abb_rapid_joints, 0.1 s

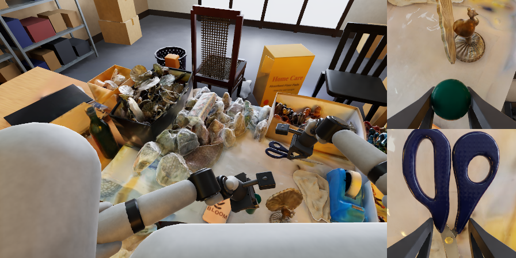R joints -12 41 -14 -91 -27 35 -71, 524 -322 79, 9 18 -98, 87 -50 -1, 38. L joints -9 31 -62 -117 -10 40 -34, 324 -125 103, 0 -67 -74, -100 -1 1, 34. Torso joints 720. Base. Camera 65 61 695, 70 1 -72, 0 -100 -1
T_ROB_R: MoveAbsJ [-11.7,40.9,-14.4,-90.5,-27.1,34.8,-70.6], vmax, fine, tool0;
T_ROB_R: g_MoveTo 38.3;
T_ROB_L: MoveAbsJ [-8.9,30.8,-61.8,-116.9,-9.9,40.3,-34.3], vmax, fine, tool0;
T_ROB_L: g_MoveTo 33.8;
Set_torso [720.0];
Set_base [0.0,0.0,0.0];

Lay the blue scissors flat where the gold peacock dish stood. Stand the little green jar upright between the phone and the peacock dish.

T_ROB_R: MoveAbsJ [-12.1,37.3,-14.4,-84.3,-29.0,31.8,-68.7], vmax, fine, tool0;
T_ROB_R: g_MoveTo 0.0;
T_ROB_L: MoveAbsJ [-8.9,29.9,-61.8,-114.9,-10.5,39.4,-34.3], vmax, fine, tool0;
T_ROB_L: g_MoveTo 0.0;
